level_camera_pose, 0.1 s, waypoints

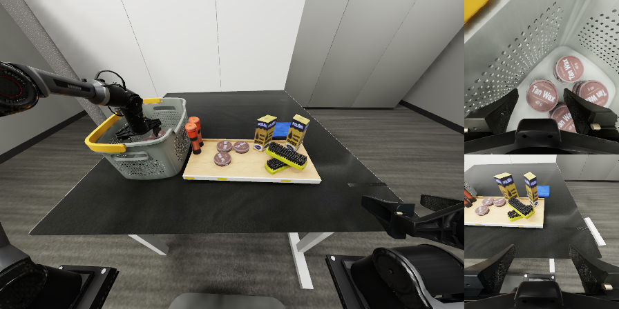R 309 237 124, -1 63 78, 100 -1 2, 106. L -396 355 492, -32 89 32, 72 1 69, 89. Camera 439, -1 68 73, 100 1 0
R577559281499563578600499502106 L401589373468589532572501569089

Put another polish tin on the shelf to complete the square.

R577559281500563578600499502106 L401593373468589532573501569091
